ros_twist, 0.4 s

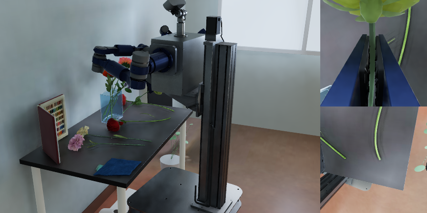R 402 -378 232, -10 31 -94, 17 -93 -33, 85. L 322 -124 199, 7 -39 -92, -92 33 -21, 3. Base. Camera -802 1590 844, 49 -80 -34, -85 -52 0

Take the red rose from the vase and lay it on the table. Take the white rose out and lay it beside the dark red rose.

right_twist: {linear: {x: 0.000, y: 0.000, z: 0.000}, angular: {x: 0.00, y: 0.00, z: 0.00}}
right_gripper: {position: 0.086}
left_twist: {linear: {x: 0.006, y: -0.019, z: -0.053}, angular: {x: 0.17, y: -0.08, z: -0.05}}
left_gripper: {position: 0.001}
cmd_vel: {linear: {x: 0.000, y: 0.000}, angular: {z: 0.000}}
